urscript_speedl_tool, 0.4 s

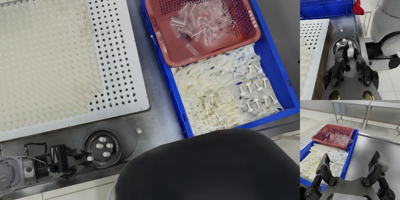R 428 685 263, -54 25 80, 83 -1 56, 121. L -188 860 -25, 89 42 18, 19 1 -98, 13. Camera 936, 0 98 18, 100 0 0

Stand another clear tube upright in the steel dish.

speedl(in_tool([0.000, 0.000, 0.000, 0.00, 0.00, 0.00]), a=5) # right
rq_move(0) # right
speedl(in_tool([0.001, -0.001, 0.021, 0.15, 0.15, -0.04]), a=5) # left
rq_move(255) # left
